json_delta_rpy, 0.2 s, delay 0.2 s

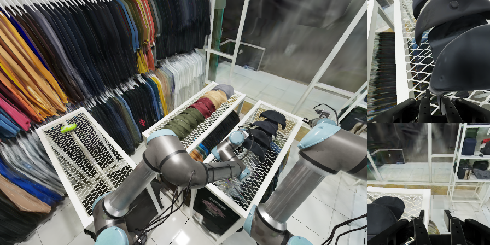R 699 -752 173, 65 -44 -62, -57 -82 -2, 41. L 610 -254 27, 45 -23 -86, -77 -58 -26, 17. Camera -61 62 955, 69 4 -72, 4 -100 -2

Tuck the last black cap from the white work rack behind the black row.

{"right": {"grip": 0.46}, "left": {"position": {"x": 0.1, "y": -0.1, "z": 0.3}, "rotation": {"roll": -0.1, "pitch": 0.2, "yaw": 0.0}, "grip": 0.32}}
